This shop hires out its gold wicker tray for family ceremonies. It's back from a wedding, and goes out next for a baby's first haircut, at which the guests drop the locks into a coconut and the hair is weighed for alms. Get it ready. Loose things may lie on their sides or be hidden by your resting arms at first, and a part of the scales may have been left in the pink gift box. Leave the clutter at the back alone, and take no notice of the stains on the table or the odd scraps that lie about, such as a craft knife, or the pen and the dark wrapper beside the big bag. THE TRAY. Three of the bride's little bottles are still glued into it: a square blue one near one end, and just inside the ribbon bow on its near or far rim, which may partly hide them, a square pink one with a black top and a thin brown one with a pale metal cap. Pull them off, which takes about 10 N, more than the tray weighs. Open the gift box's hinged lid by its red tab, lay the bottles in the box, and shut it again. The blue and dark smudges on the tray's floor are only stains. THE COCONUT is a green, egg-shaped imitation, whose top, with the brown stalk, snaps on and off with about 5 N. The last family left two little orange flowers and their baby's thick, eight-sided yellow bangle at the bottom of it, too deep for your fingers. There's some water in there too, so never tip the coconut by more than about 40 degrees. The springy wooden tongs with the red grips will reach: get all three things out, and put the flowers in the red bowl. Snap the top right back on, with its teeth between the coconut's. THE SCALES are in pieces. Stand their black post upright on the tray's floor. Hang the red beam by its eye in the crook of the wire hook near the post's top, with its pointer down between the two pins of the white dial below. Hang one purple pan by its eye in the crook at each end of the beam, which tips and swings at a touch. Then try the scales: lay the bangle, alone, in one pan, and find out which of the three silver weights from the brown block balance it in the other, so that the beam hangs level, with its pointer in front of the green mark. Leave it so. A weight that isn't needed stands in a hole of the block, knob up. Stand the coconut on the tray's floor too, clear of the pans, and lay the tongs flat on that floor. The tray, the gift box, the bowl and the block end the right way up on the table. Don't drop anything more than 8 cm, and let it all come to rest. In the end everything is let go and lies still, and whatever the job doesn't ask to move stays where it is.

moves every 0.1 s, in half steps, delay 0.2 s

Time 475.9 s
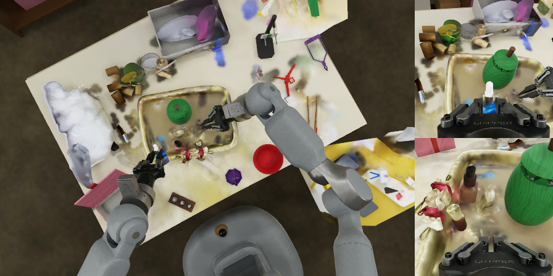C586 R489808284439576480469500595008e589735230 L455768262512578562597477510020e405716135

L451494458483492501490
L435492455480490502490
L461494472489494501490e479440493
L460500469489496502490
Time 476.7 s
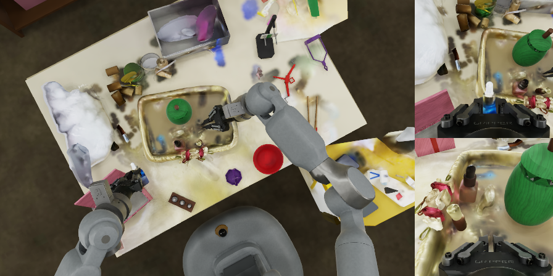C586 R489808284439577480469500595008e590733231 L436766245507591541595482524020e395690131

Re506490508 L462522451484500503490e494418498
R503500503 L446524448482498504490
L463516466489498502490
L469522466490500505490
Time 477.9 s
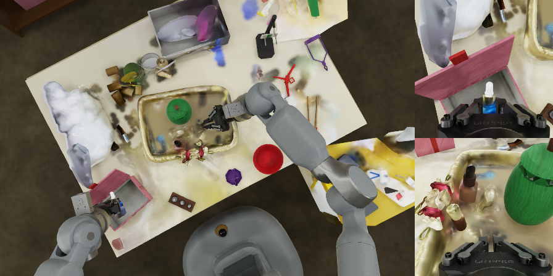C586 R489808284439577480469500595008e590732232 L419782220501599517597494525020e396661133

Re504490506 L477548467492504506490
Re504490508 L483552463492504504490
R506502502 L492546480e511492531
L497542497e517486542
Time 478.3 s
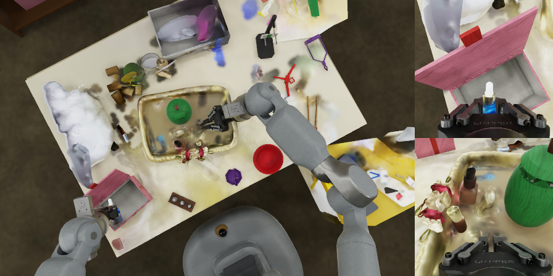C586 R489808284439576480469500595008e591732232 L415791214499599511598499522020e397659137

L494536498
L495524496
L499520497e512490527
L499520502e517484536
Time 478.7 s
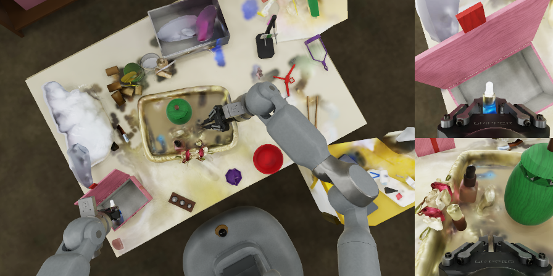C586 R489808284439577480469500595008e591731232 L415799212498599510598499522020e399658143

L496518499
L494516498
L501514498
L500514500e516488527
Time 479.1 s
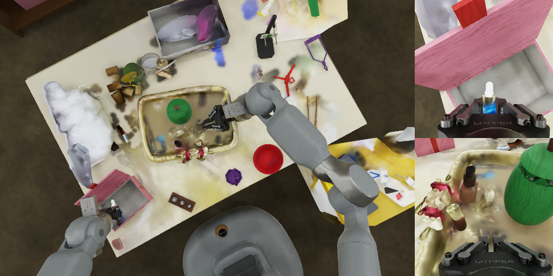C586 R489808284439577480469500595008e591731232 L415802213498599510598499522020e402657148

L500514500e519484532
L496510499
L496508499
L500506500500500500514
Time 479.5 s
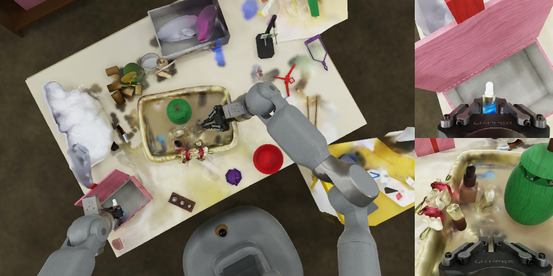C586 R489808284439577480469500595008e591731232 L415805213498599510598500521020e403656151

L500502500500500500512e507494511
L500502500500500500510e508494509
hold
hold
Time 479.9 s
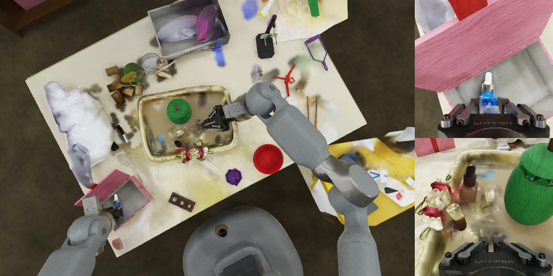C586 R489808284439577480469500595008e591731232 L415805213498599510598500521030e404656153

hold
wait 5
L501470498
L501440498
L501438503
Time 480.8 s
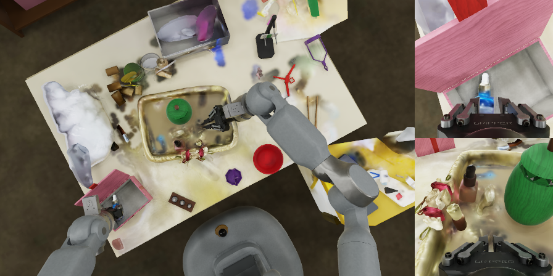C586 R489808284439577480469500595008e591731232 L414804212498599510598500522030e405654152

L522454516505508498500e513460498
L540462531508516494500e518464508
L533472528508514496500
L533484532510514497510
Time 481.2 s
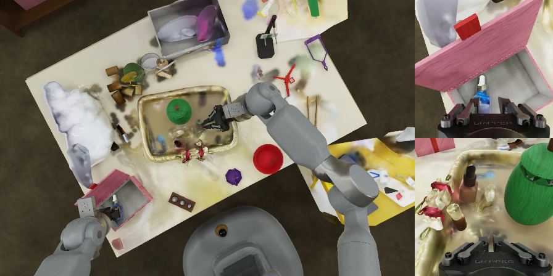C586 R489808284439577480469500595008e591731232 L418793216501599514599497516030e405647150

L548490544513518494510
L555492548515520493507e514494522
L553496548515520493500e514498526
L552500547513520494500
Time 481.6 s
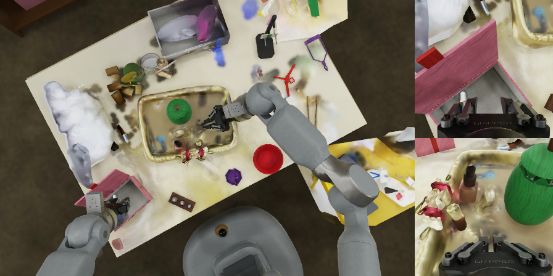C586 R489808284439577480469500595008e591731232 L427790225507597523600492504039e407646152

L549502548513518494500
L548502550515518494500
L550504553515520494500
L550504551515520494500
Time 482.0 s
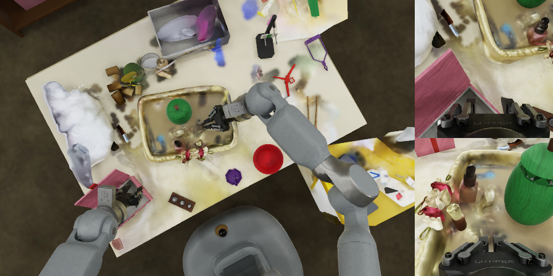C586 R489808284439577480469500595008e591731232 L436790233514594530599488491039e409647156

L548504552516518495500e497534514
L548506552515518493500e497538514
Re502492507 L548506550515518493500
Re502492507 L543504555516518495500
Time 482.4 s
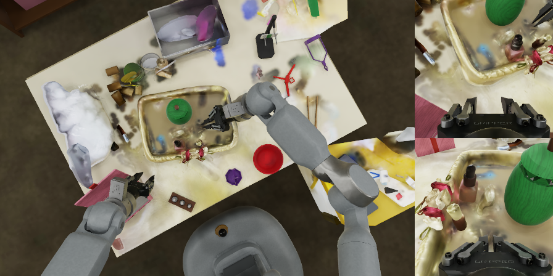C586 R489808284439577480469500595008e591731232 L448792245525589538595485474039e410653161

L546504552515518494500
L539504547514516496500
L523502533510510497500e499526508
L519500525508508496500e497524503
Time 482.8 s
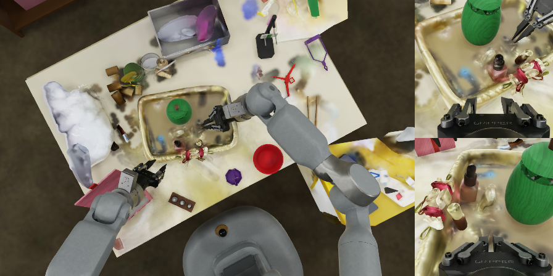C586 R490808284439577480469500595008e592730233 L457793255533584544590485460039e412659166

L517498525508508496500
L519496525507508498500
L518496523507506498500
L515498518505506498500
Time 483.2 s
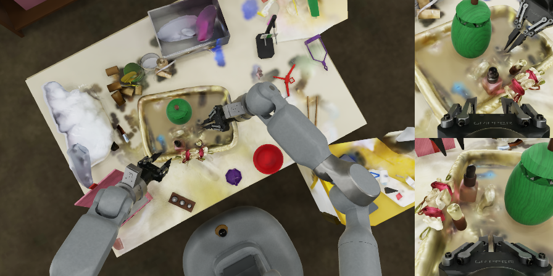C586 R489808284439577480469500595008e592730233 L461793259538581546588485454040e412663167

L511500512504506499500
L508498513
L509498510503504499500
L511498510
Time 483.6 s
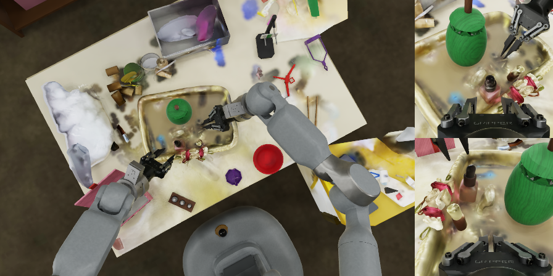C586 R489808284439577480469500595008e592730233 L463793262540579547586486451040e413665169

L509498511504504499500
L509496510e496510499
L503500503
hold
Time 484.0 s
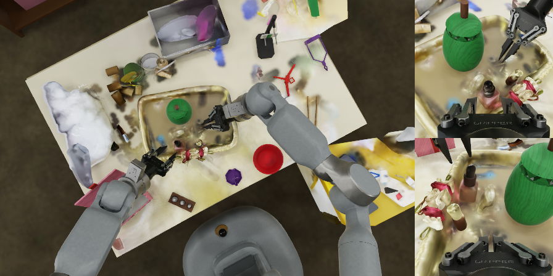C586 R489808284439577480469500595008e592730233 L465793264542578547584486448040e414666170

hold
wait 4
R500506500
R500510500
R500510500
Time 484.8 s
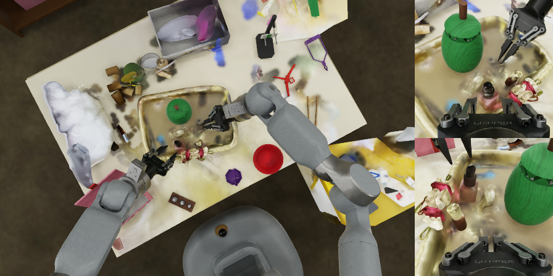C586 R489808284439577480469500595008e592730233 L465793264542578547584486448040e413667169

R499512497
R501514498500498500500
R501514498
R503512499
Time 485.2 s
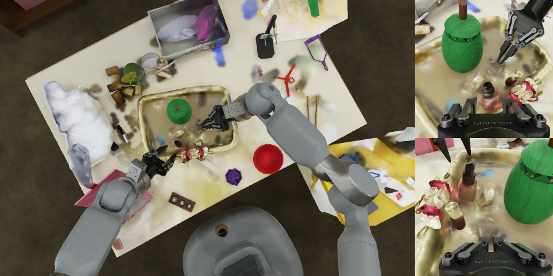C586 R489810284439576480469500595008e591730233 L465793264542578547584486448040e413667169

R500508500
R500508500
R500508500
R500508500
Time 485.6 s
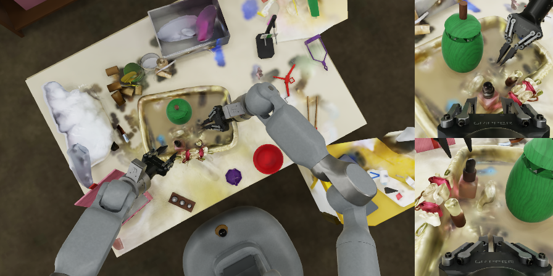C586 R489812284439576480468500595008e590731233 L465793264542578547584486448040e413667169

R503510499
R503512499
R500500500
R500500500500500500500
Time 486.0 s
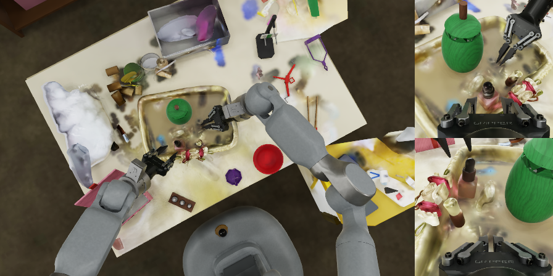C586 R489812285438576480468499595008e589731233 L465793264542578547584486448040e413667169

hold
hold
hold
R504510501 L508512509
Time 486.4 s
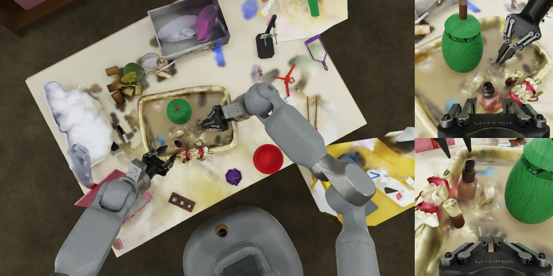C586 R489812285438576480468499595008e589731233 L465793264542578547584486448040e413667170

R506516502 L513524517
R506516500 L514520513
R511520499 L510514514
R513524500 L509514516
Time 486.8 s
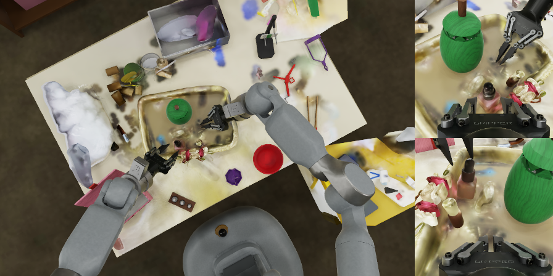C586 R488812285437575480468499595008e589731233 L466796266542578547584486448040e415669171

R513528500 L513516511
R515528499 L508510507
R516528497500502494500 L508506507
R516528495498502493500 L508506509
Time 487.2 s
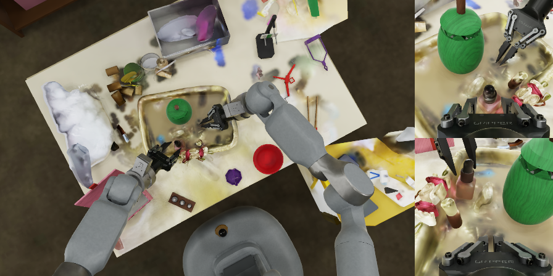C586 R488812286436574480467498594008e588731233 L467799268541578547584487448040e417672174

R516528495498502493500 L510508508
R516528495500502494500 L508510507e500518500
R516528495 L510508508e498520499
R516528495498502495500 L505504504500498500460
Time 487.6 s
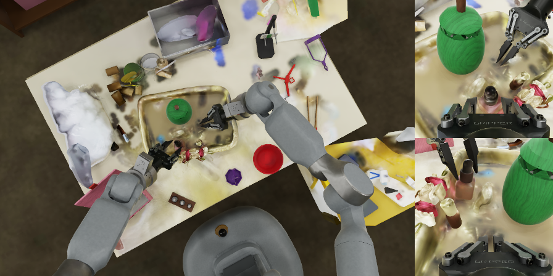C586 R488812286436574480468498595008e588731233 L469801269542578547584487448040e417674175

R517528493498502495500 L499500502500498500460
R519528494498502493500 L503500499500500500471
R517528493498500493500 L500500500500500500477
R517528493500500494500 L500500500500500500477
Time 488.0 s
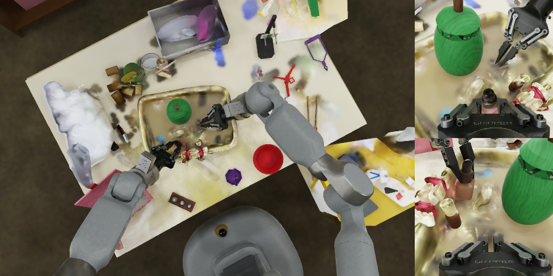C586 R488812286436574480468498595008e588731233 L469801270541578548585487448023e417676174

R519528494500500494500 L500500500500500500477
R517528493498500493500
R517528493498502493500
R519528494498502493500
